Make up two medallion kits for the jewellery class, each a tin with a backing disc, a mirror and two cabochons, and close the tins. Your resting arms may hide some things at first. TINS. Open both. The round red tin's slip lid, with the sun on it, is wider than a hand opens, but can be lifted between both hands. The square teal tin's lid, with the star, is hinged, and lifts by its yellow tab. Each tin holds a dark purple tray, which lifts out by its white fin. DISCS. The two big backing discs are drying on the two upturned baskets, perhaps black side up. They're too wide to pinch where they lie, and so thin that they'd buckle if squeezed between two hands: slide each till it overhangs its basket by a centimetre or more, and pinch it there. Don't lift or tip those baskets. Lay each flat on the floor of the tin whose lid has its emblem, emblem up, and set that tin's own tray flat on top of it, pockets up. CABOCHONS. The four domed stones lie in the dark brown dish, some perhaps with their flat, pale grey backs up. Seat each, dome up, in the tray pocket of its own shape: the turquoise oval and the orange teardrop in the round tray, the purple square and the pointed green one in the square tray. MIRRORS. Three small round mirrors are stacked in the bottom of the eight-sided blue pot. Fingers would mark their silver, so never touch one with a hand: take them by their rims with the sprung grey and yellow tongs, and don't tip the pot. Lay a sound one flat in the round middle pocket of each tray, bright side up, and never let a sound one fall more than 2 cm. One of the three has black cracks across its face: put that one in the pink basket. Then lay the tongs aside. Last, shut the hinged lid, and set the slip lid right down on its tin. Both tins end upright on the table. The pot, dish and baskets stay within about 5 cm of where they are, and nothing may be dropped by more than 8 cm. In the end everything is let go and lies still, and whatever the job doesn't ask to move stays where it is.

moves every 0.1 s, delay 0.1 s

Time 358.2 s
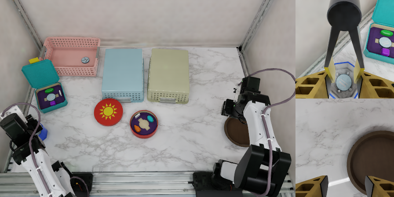C559 R593709359511594533596498473046 L378701345449553568580500560030

L497491504504500503500
L498494502502500502500
L499497501
hold
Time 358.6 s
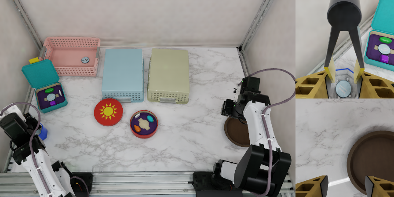C559 R593709359511594533596498473046 L377699347447549570580500560030

hold
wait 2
L500510499
L499519499
L499527499
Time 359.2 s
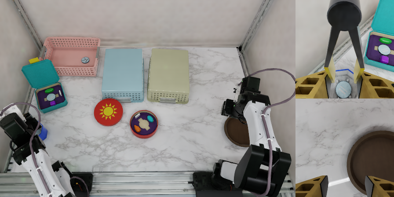C559 R593709359511594533596498473046 L377700347447549570580500560030

L499526500
L499523502
L498521503
L498522503
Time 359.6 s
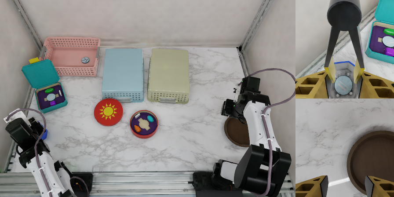C559 R593709359511594533596498473046 L377709346448550569580500560030

L498523503
L498520503
L497514503
L497507504502500502500
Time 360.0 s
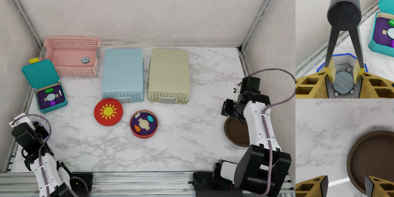C559 R593709359511594533596498473046 L377718346448550569580500560030

L497505504502500502500
L498503502
L498502500
hold
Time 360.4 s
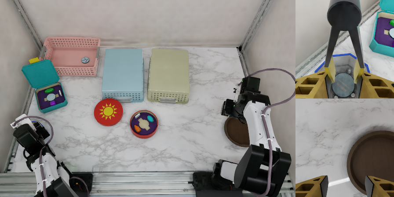C559 R593709359511594533596498473046 L377719346447548570580500560030

L499502500
L499503499
L499503499
L500504499
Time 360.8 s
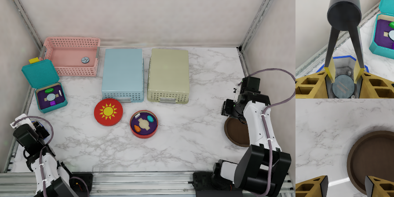C559 R593709359511594533596498473046 L376719347446547570580500561030

L500504499
L500503499
hold
hold
